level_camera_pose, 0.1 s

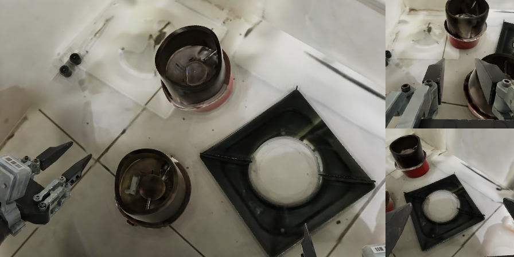R 86 610 75, -13 60 79, 99 0 16, 101. L -273 667 179, 46 55 70, 84 -1 -55, 35. Camera 861, -15 94 29, 99 16 0
R521653269487560579599500516101 L432667295546555570584499445035

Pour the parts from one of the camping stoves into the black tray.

R523652265482562576597500523101 L436671294550554568581499441034
